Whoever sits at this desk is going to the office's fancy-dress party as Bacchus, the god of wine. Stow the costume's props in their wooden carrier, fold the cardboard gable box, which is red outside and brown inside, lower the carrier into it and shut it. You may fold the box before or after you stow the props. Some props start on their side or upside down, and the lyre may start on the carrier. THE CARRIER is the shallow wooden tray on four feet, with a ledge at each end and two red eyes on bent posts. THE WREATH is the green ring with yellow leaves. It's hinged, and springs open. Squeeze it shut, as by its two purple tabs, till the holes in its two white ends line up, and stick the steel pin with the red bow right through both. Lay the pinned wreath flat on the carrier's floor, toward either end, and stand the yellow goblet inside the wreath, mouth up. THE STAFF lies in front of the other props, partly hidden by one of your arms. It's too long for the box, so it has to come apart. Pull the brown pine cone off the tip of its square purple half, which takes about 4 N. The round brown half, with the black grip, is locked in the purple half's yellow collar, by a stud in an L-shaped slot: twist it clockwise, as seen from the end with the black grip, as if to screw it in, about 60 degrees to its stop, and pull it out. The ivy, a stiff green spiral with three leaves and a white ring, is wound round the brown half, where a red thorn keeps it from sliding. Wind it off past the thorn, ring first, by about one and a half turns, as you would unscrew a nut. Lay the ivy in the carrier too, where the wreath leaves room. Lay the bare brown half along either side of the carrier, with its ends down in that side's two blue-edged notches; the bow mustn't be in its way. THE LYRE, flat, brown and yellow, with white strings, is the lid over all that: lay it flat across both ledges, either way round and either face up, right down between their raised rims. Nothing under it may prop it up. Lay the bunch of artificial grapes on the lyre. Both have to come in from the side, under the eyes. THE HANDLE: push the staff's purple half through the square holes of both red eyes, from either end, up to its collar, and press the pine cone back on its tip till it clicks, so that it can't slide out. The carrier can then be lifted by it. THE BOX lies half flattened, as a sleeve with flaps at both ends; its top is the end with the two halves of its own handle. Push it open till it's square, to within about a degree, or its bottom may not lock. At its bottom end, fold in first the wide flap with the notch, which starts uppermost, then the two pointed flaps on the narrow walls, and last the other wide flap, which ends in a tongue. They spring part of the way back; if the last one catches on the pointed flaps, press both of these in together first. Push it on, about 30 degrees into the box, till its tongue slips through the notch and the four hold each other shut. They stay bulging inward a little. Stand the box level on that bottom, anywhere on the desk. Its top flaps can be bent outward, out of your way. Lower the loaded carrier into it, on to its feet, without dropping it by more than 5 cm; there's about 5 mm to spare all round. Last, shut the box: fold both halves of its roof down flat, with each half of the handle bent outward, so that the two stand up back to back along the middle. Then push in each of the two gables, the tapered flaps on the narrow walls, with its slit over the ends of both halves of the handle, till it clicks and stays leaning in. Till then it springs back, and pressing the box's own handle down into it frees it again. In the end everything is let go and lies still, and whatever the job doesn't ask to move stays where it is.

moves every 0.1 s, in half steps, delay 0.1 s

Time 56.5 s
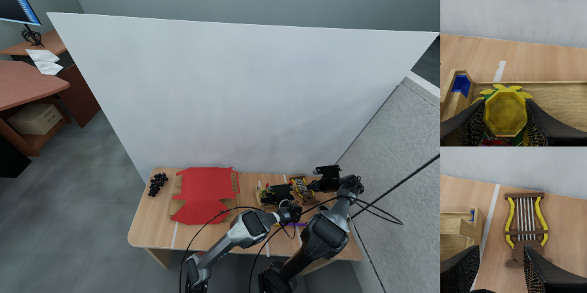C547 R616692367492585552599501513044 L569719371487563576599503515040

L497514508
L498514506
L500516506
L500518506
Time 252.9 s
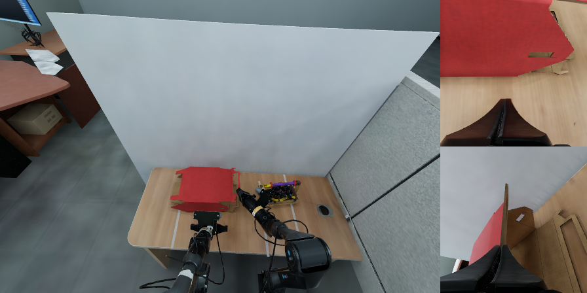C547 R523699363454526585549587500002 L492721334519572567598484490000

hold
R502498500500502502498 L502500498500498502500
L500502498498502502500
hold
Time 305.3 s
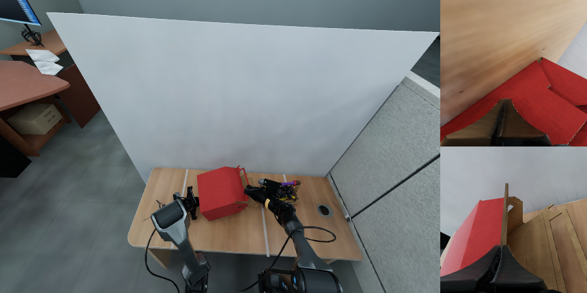C547 R534688362456546577582556513002 L478725365560553560482435574000

R506496504 L492496505
R502496502 L494498504
R500496502 L496498502
R498496502
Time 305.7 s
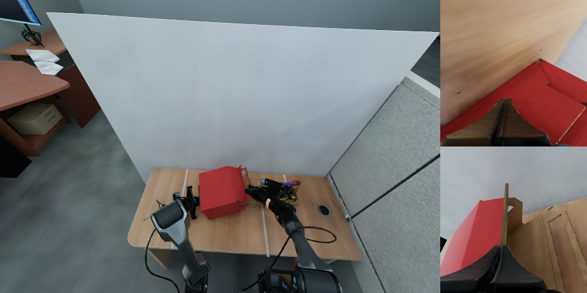C547 R536688363458546578582557511002 L477725366559553561482434573000

R498496502
R498496500
R498496500
hold
R498500500499500510498 L485492493500502498500
R498502502497500522498 L473482488500506496500
R498504500496498530498 L467472480500508494500
R496508498496496532498 L470470474500512494500
R496512494496496532498 L472470472497512492500
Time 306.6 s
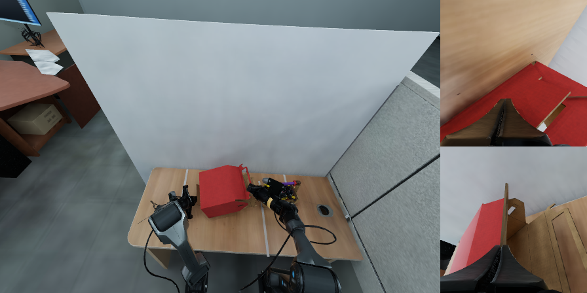C547 R536688364453541578573568508002 L471721364560552561483434573000

R494512494496496532498 L472470472497514492500
R493510492496496532498 L485478479498510494500
R493510492496496532498 L497488486498506496500
R493510492496496532498 L503498492
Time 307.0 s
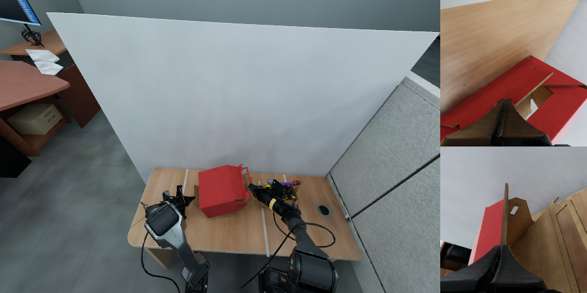C547 R537689364447534578560580506002 L466717362563550559484434574000

R493510492494496534498 L508500493
R491510493494496534498 L508500493
R491510493494496534498 L508500493
R494506494497496516498 L508500493
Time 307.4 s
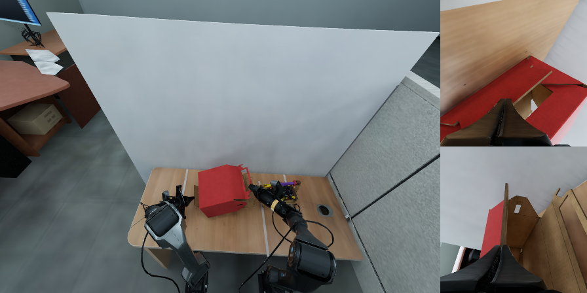C547 R537691364442526577545589504002 L466717362563550559484435574000

R498502494500496498498 L508500495
R500498494503496484498 L506500496
R502496496504496474498 L504500498
R502496496504498468498
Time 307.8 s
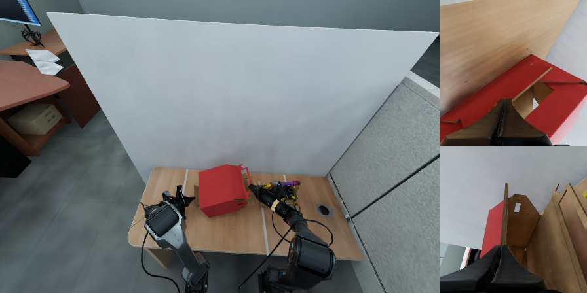C547 R538691364442527577548588505002 L467717361565550557484435574000

R500496498506498464498
R496496496506498464498
R494496496506498464498
R492496497506498464498
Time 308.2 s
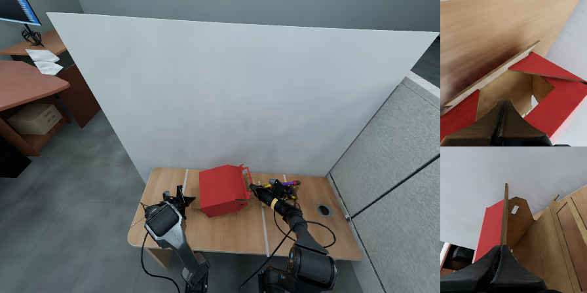C547 R538690365448536577563577507002 L467717361565550557484435574000

R490498497506498464498
R488498499506498464498
R488498499506498464498
R488498499504498472498
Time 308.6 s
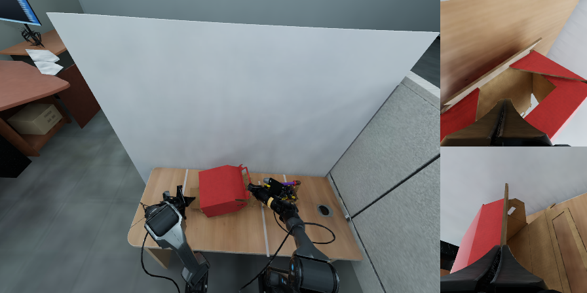C547 R536690365455543578576564509002 L467717361565550557484435574000

R490498499505498478498
R496500498502498496498
R502502500501498512498
R504502498498496524498
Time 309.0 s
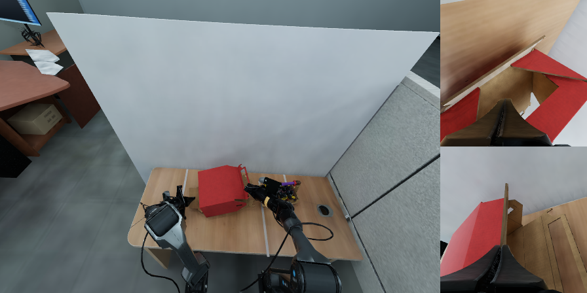C547 R535689365457544579579560509002 L467717361565550557484435574000

R504508498496496530498
R502512494494496532498
R500512494496496532498
R500512494496496532498
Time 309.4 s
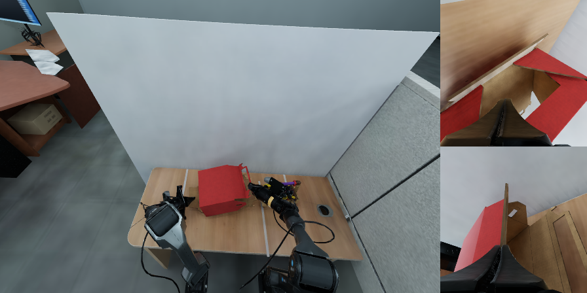C547 R537690366450538578568573508002 L467717361565550557484435574000

R500512494496496532498
R500512494496496532498
R497512492494496534498
R497512492494496534498
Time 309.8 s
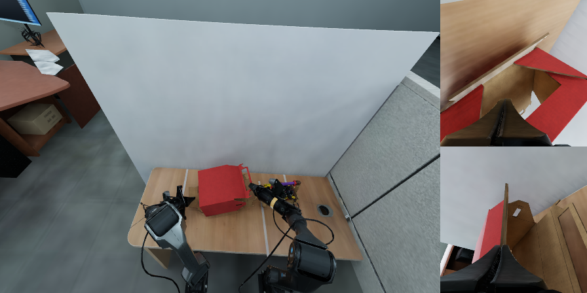C547 R538691366444530577553584506002 L467717361565550557484435574000

R497512492496496534498
R495508490496496528498
R493502490497496520498
R487492491500496502498
